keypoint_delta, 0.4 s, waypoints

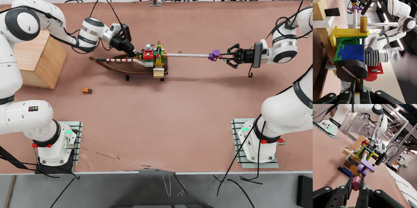R 353 857 623, -100 6 4, 0 -55 83, 17. L -102 855 630, 79 -4 -61, -4 -100 1, 12. Camera 1027, 0 93 37, 100 0 0

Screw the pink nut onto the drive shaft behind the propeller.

R500500500499516475500484526 L501501500500511500499487500
